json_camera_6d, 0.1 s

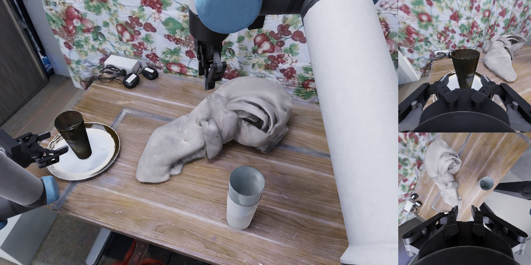R 15 -119 621, -3 58 81, 28 79 -55, 36. L -447 29 950, 57 -35 75, 80 47 -39, 85. Camera 873, 0 -65 -76
{"right": {"position": [0.015, -0.119, 0.621], "rotation": [0.960, -0.210, 0.186, 0.279, 0.787, -0.550], "gripper": 0.036}, "left": {"position": [-0.447, 0.029, 0.950], "rotation": [0.213, -0.814, -0.540, 0.795, 0.466, -0.388], "gripper": 0.085}}

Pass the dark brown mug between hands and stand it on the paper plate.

{"right": {"position": [0.015, -0.118, 0.622], "rotation": [0.960, -0.209, 0.187, 0.279, 0.786, -0.552], "gripper": 0.036}, "left": {"position": [-0.456, 0.029, 0.931], "rotation": [0.212, -0.816, -0.538, 0.796, 0.464, -0.389], "gripper": 0.085}}
